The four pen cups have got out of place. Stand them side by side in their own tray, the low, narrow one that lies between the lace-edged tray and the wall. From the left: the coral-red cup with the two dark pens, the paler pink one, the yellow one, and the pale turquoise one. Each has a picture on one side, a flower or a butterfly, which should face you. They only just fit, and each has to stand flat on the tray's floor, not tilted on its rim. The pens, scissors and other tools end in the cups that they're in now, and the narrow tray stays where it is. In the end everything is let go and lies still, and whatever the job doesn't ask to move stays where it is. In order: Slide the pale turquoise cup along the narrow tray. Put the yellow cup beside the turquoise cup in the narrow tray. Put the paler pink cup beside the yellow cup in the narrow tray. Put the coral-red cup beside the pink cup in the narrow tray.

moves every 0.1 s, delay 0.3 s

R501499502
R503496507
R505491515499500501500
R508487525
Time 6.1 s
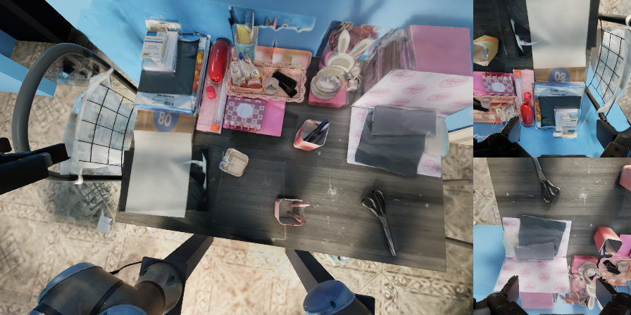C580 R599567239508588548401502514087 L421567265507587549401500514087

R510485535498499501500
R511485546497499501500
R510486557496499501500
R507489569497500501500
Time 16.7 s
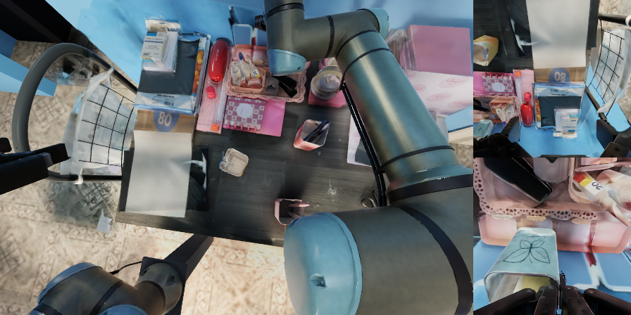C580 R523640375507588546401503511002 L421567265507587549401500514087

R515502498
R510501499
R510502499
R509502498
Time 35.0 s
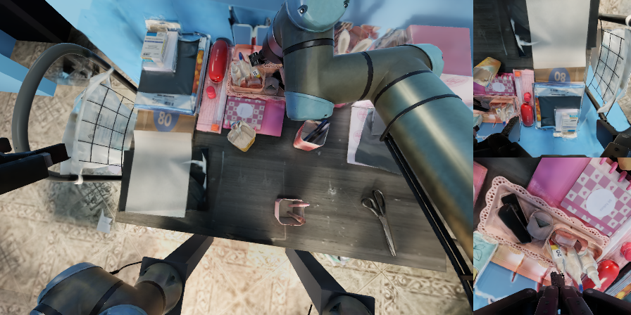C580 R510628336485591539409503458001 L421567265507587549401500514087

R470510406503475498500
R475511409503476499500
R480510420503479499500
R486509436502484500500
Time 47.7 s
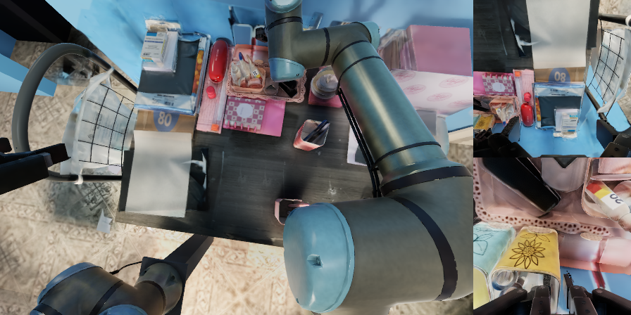C580 R523650375507590543400506505017 L421567265507587549401500514087

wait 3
R500495497
R500489495
R499484492
R498481493
R498483493500500500510
R498482493500499500510
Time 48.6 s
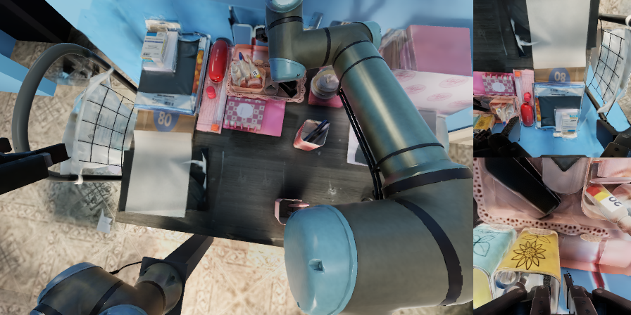C580 R523647374507590542400506505017 L421567265507587549401500514087

R498482492501499500509
R498482492
R498486494
R498491497
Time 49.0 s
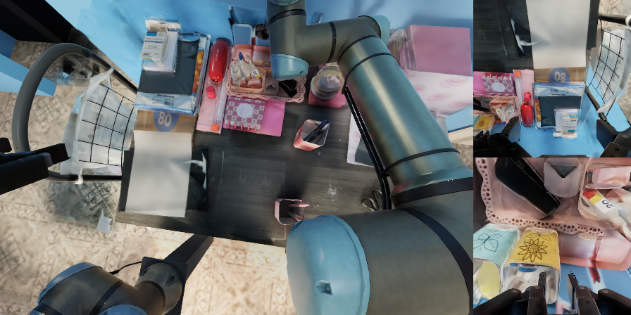C580 R523642371507590542400506504026 L421567265507587549401500514087

R498496499
R498497500
R498497500
R499498500
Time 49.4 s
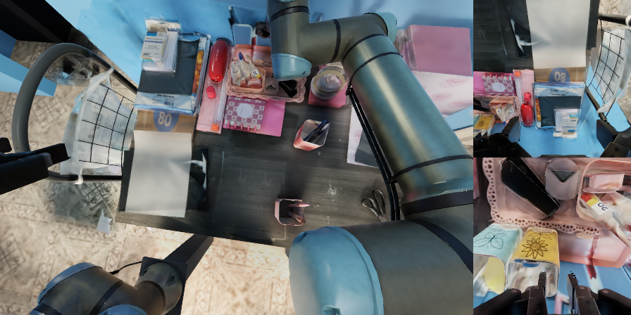C580 R523639370507590543400505504026 L421567265507587549401500514087

R499498500
R499498500
R499498500
R500498500
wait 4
R499499497
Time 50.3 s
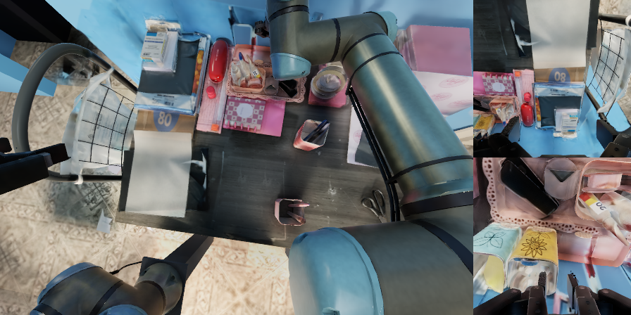C580 R522638370507590543400505504026 L421567265507587549401500514087

R497495491
R493489481
R489482470
R487477460499501501500
R486474449
R485473439
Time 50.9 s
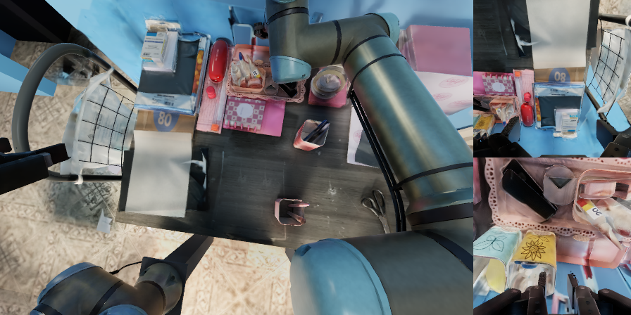C580 R520635364507590543400505504026 L421567265507587549401500514087

R485473429
R486474421
R488478412501501501500
R491483405
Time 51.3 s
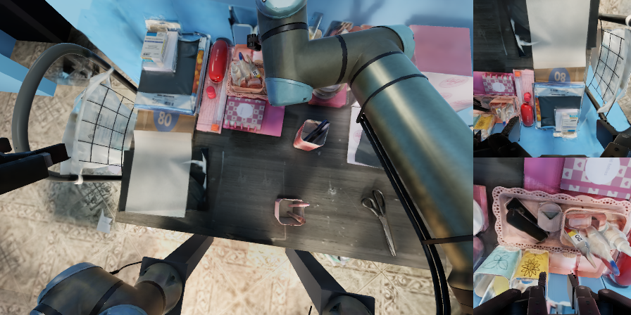C580 R515625343506590542400505505026 L421567265507587549401500514087

R494488400
R498494398
R501500396
R504507397500501501500
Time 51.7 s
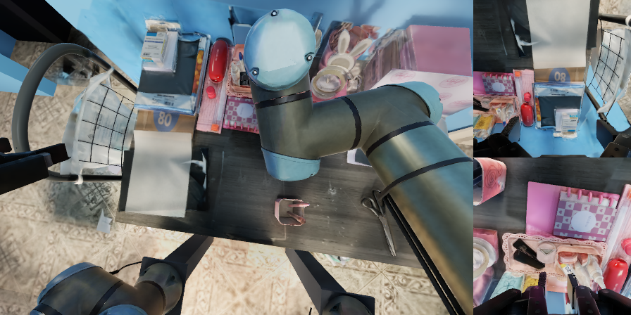C580 R512618310506590543400504506026 L421567265507587549401500514087

R507513400
R510519405
R512522412
R512525419500500501500
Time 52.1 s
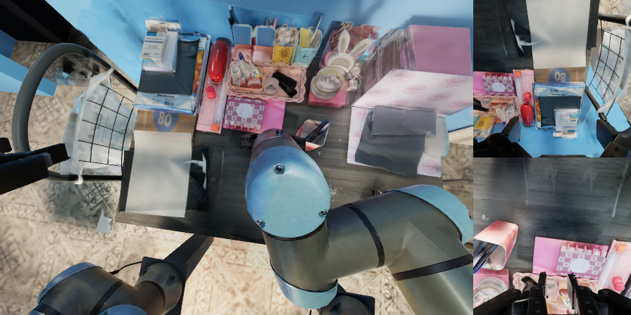C580 R513620272505590543400503506026 L421567265507587549401500514087

R512525429
R511525440
R510522452
R508517465
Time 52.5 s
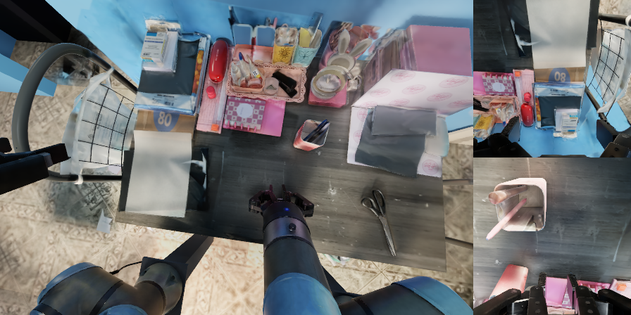C580 R517628242505590543400502507026 L421567265507587549401500514087

R505511478
R502505491
R500502497
hold
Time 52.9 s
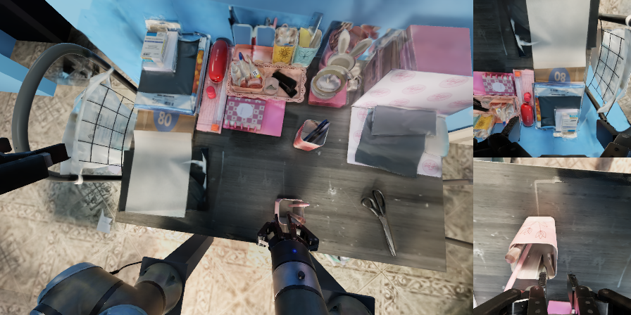C580 R520634228504590543400502506026 L421567265507587549401500514087

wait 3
R500506502
R501512503500501500500
R501517504
R501517503
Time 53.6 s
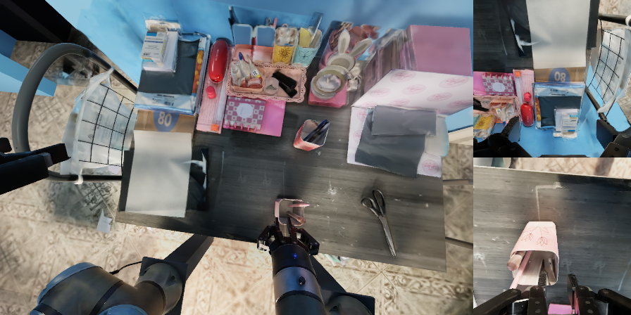C580 R520635227504590544400502506026 L421567265507587549401500514087

R501517504
R501517504500501500500
R501517505
R501515505
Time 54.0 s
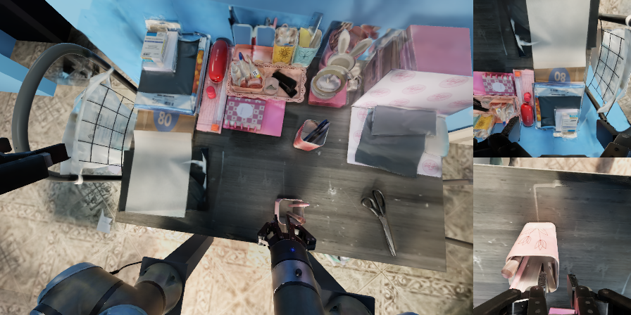C580 R520641229505590544400502507026 L421567265507587549401500514087

R501514506
R501512505
R501512505
R501510504
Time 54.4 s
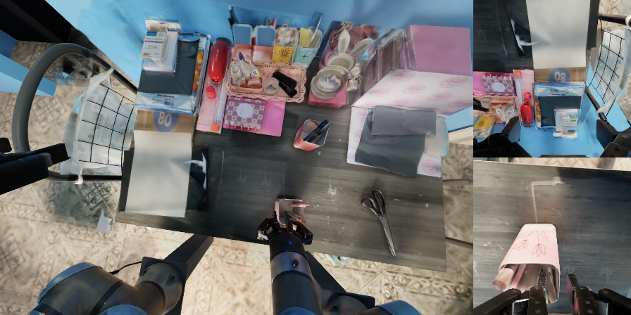C580 R521646231505590544400502508026 L421567265507587549401500514087

R501509504
R501506502
R501505502
R500503501499500500474
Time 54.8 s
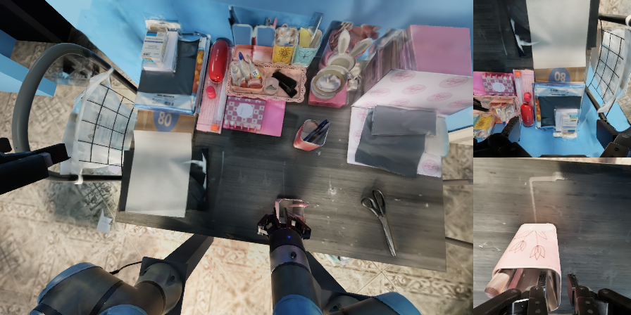C580 R521649232505590544400502508026 L421567265507587549401500514087

R500503500499500500474
R500501500500500500476
R500501500500500500491
hold
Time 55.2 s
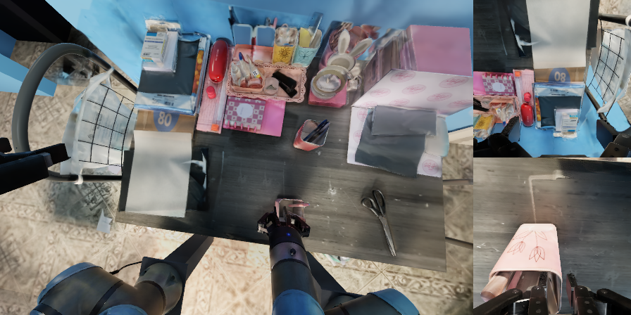C580 R521651233505590543400502508009 L421567265507587549401500514087

hold
hold
hold
hold
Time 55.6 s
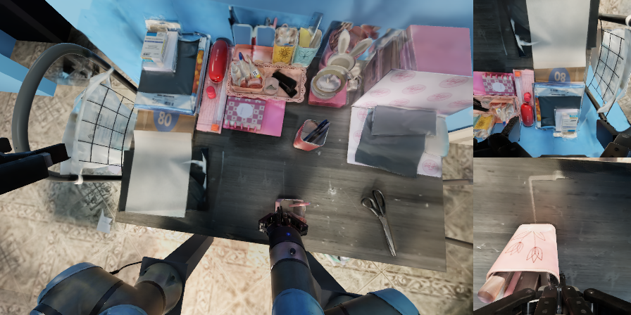C580 R521651233505590543400502508002 L421567265507587549401500514087

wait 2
R501494500
R501488500
R500482501
R500482501
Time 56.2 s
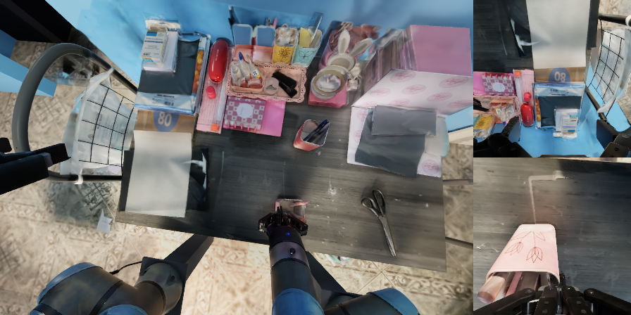C580 R521651233505590543400502508002 L421567265507587549401500514087

R500487501
R500493501
R500497501
R500498501
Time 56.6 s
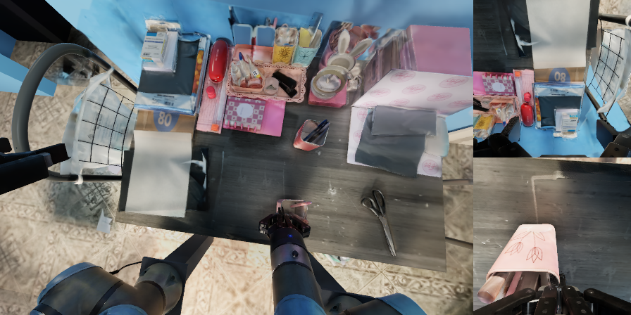C580 R521645233505590543400502508002 L421567265507587549401500514087

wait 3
R499497503
R497494510
R495490520
R493485531
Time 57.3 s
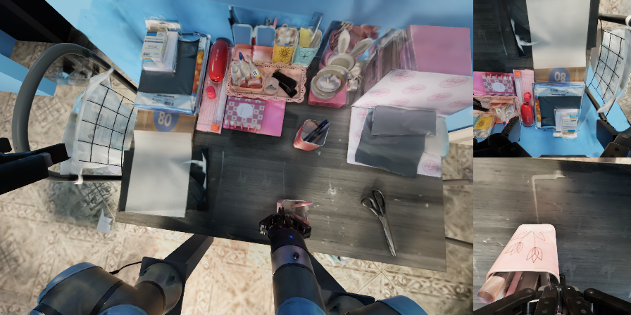C580 R521645233505590543400502508002 L421567265507587549401500514087

R491480541
R488476551500501500498
R487474559
R486472566
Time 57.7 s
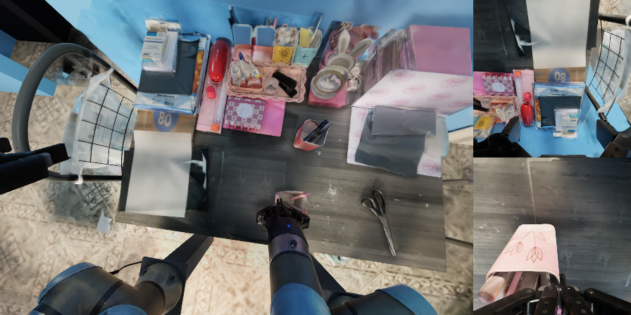C580 R519639243505590543400502508002 L421567265507587549401500514087

R487471571
R487470576500501500498
R488470579
R489471581
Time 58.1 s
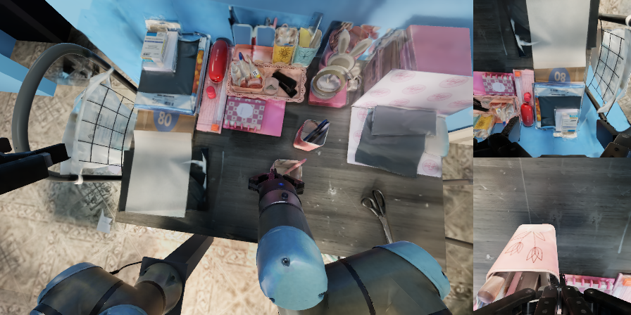C580 R514629266505590543400502509002 L421567265507587549401500514087

R491473582499501500498
R493476582
R495478580
R496481577
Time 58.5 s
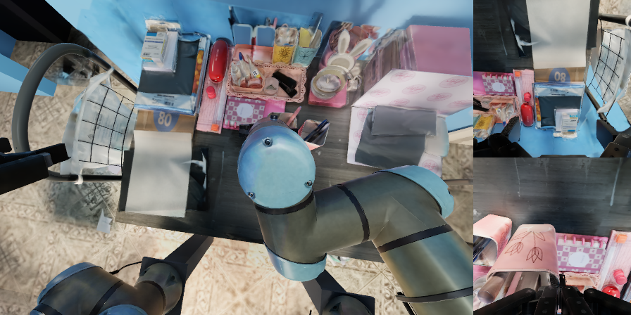C580 R510618295506590543401502510002 L421567265507587549401500514087

R498483573500501500498
R500487569
R502490564
R503493558499501500498
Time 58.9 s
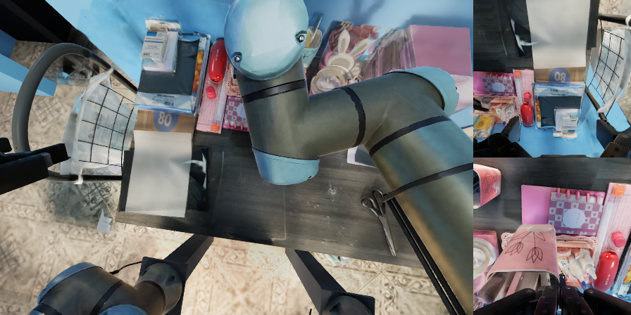C580 R508610324506590543401502511002 L421567265507587549401500514087

R504495551
R504497545
R505498538
R504499532
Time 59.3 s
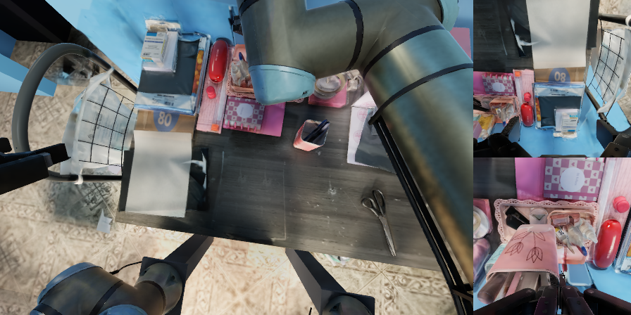C580 R509606346507590543401502512002 L421567265507587549401500514087

R504501524500501500498
R503502518
R503502510
R502501504
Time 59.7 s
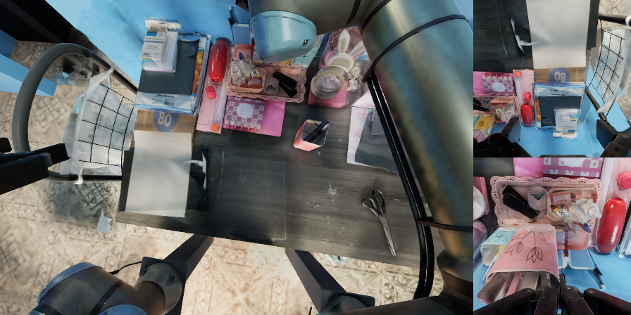C580 R510605358507590543401502512002 L421567265507587549401500514087

hold
hold
hold
hold
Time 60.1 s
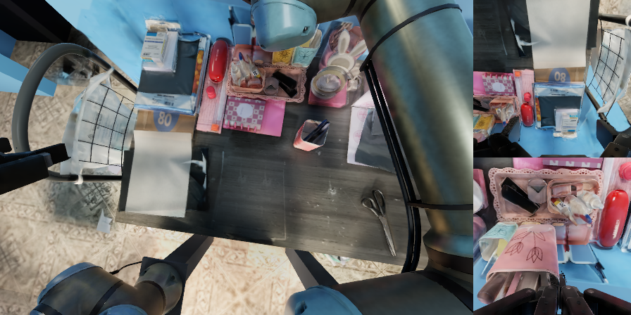C580 R511605361507590543401502513002 L421567265507587549401500514087

R492514511501500500498
R474542533503501499498
R458567550506502499498
R459565543505502499498
R477536521503501500498
R492510505
hold
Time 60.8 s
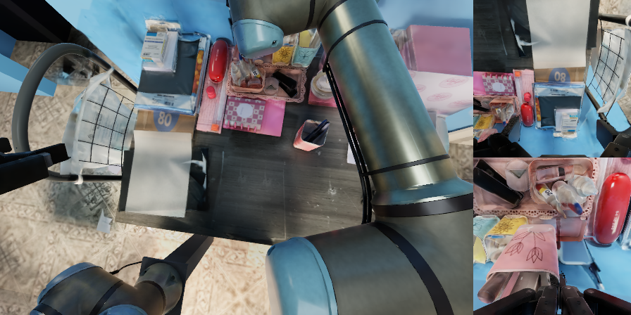C580 R500624374509588547401502515002 L421567265507587549401500514087

R499497500
R499497500
R499497500
R499497500
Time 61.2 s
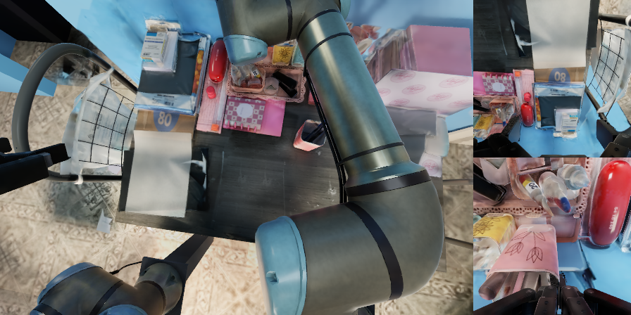C580 R498628376509588547401502515002 L421567265507587549401500514087

R499497500
R499498500
hold
hold
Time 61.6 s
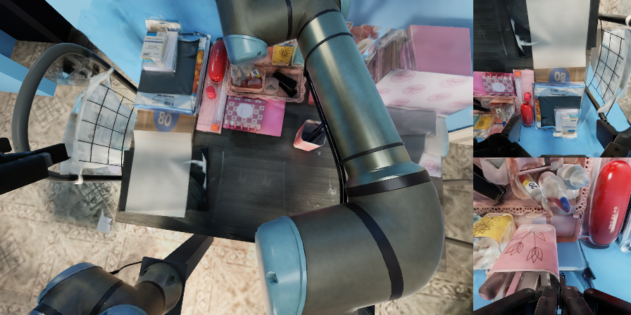C580 R498627376509588548401502515002 L421567265507587549401500514087

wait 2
R502506501
R504511502
R505516503
R507519503
R506521503
R507522503
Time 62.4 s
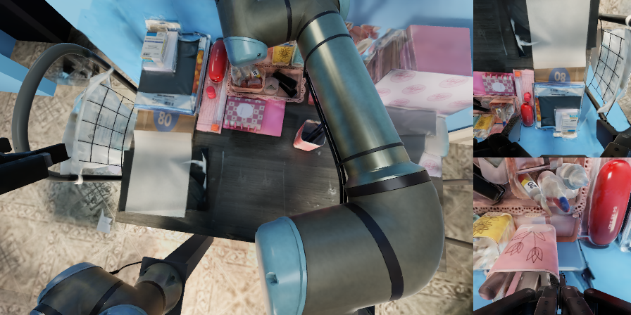C580 R499629376509587548401501515002 L421567265507587549401500514087

R505517503
R506517503
R505517503
R506519503
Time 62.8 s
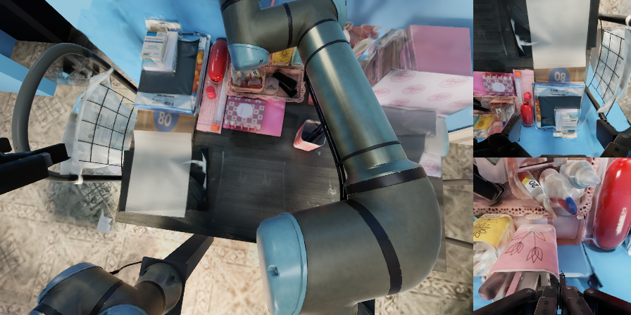C580 R500634377509587548401501515002 L421567265507587549401500514087

R506519502
R506517502
R505516502
R505515502
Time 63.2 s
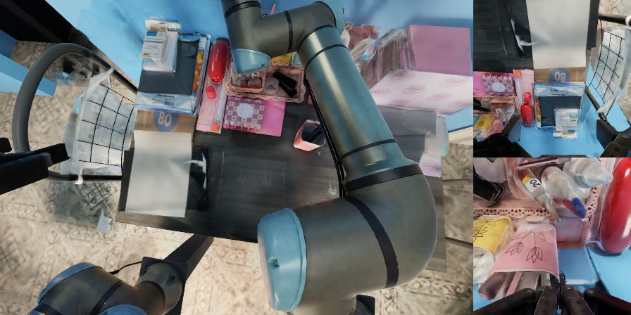C580 R501638378509587548401501515002 L421567265507587549401500514087

R505514502
R505513502
R503512501
R502511500
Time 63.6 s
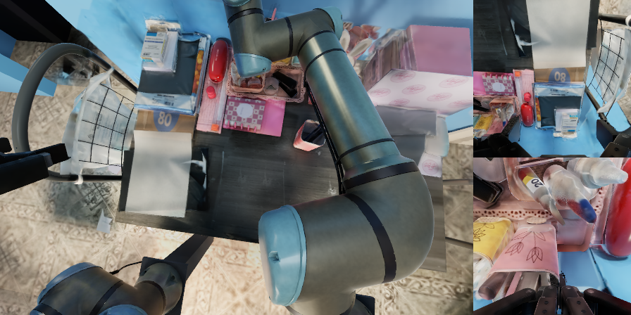C580 R503642379509587548401501515002 L421567265507587549401500514087

R502511499
R502511499
R502510499
R502509499
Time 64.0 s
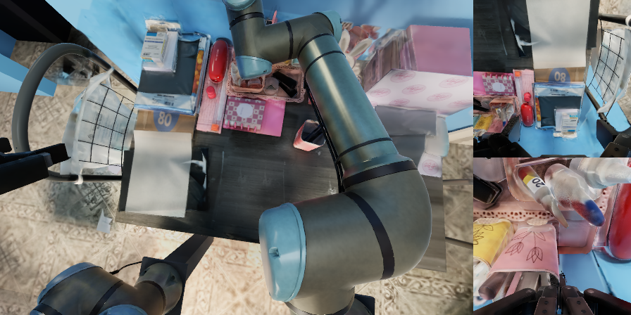C580 R503644379509587548401501515002 L421567265507587549401500514087

R502509498
R502508499
R502507499
R502505500
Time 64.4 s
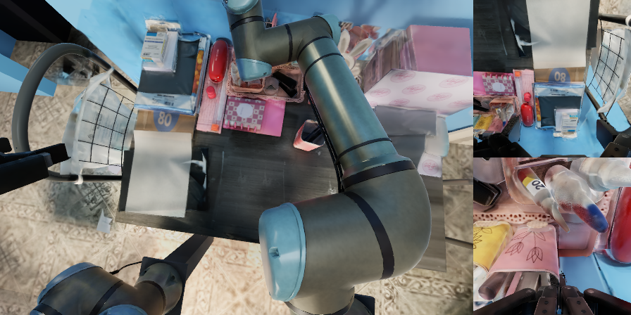C580 R503646378509587548401501515002 L421567265507587549401500514087

R503506499499500499498
R503505500
R503505500498501500498
R502506502
